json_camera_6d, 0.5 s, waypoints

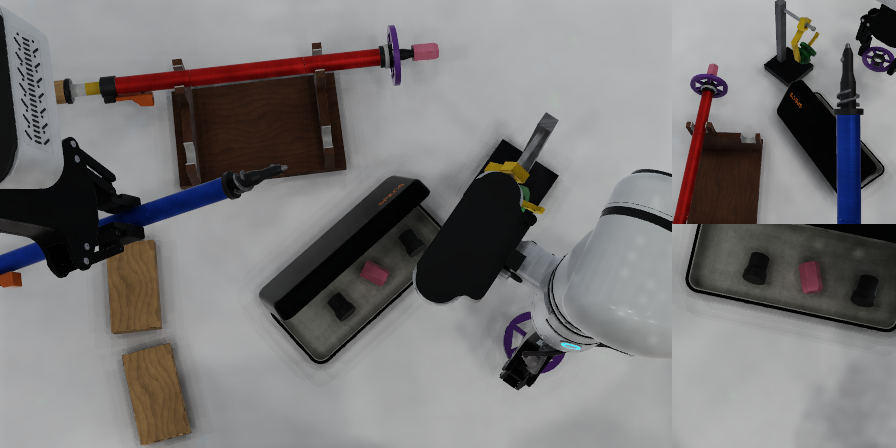R 164 96 878, 0 26 97, 58 -78 21, 51. L -149 -3 747, 49 14 86, 16 95 -25, 15. Camera 924, 0 -26 -97
{"right": {"position": [0.164, 0.096, 0.878], "rotation": [-0.812, -0.565, 0.148, 0.584, -0.784, 0.208], "gripper": 0.051}, "left": {"position": [-0.149, -0.003, 0.747], "rotation": [0.856, -0.264, -0.444, 0.165, 0.954, -0.250], "gripper": 0.015}}

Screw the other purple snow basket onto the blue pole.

{"right": {"position": [0.087, 0.001, 0.731], "rotation": [-0.692, -0.683, -0.233, 0.463, -0.668, 0.583], "gripper": 0.040}, "left": {"position": [-0.149, -0.004, 0.747], "rotation": [0.856, -0.264, -0.444, 0.165, 0.954, -0.250], "gripper": 0.000}}
